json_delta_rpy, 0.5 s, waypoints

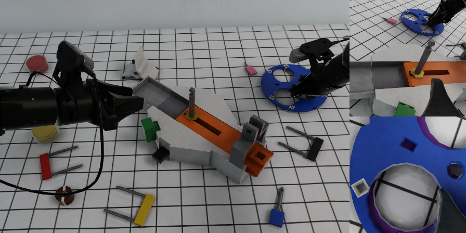R 553 -258 18, 47 19 -86, 37 -93 0, 24. L 384 126 187, 45 -81 -37, -80 -56 24, 33. Camera 17 48 581, 64 1 -77, -1 -100 -2

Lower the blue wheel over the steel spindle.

{"right": {"position": {"x": -7.7, "y": 20.2, "z": 49.9}, "rotation": {"roll": -0.1, "pitch": -1.1, "yaw": 1.9}, "grip": 0.00}, "left": {"position": {"x": -0.1, "y": -0.1, "z": -0.2}, "rotation": {"roll": 0.0, "pitch": -0.1, "yaw": 0.0}, "grip": 0.34}}
